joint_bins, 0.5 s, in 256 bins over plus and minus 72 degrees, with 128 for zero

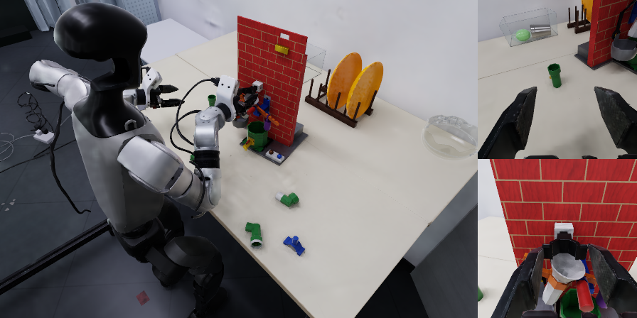R joints -38 -4 30 -22 24 43 -41, 373 24 186, 97 22 -2, 22 -97 1, 43. L joints 41 85 2 -30 -57 -22 17, 261 231 120, 95 -19 -25, -23 -96 -14, 59. Camera -118 -534 683, 44 54 -72, 77 -64 0

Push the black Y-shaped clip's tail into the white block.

125 129 127 133 128 126 130 0 128 128 128 128 128 128 128 179
